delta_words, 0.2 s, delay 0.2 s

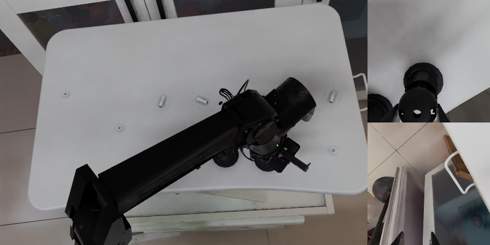R 323 733 385, 14 97 20, -81 0 59, 24. L 57 779 286, 14 97 18, 76 1 -65, 35. Camera 849, -12 90 41, 99 13 0

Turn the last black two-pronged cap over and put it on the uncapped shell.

R right 0 tipaway 0 close 1 L right 2 down 6 away 1 tipnear 1 close 35
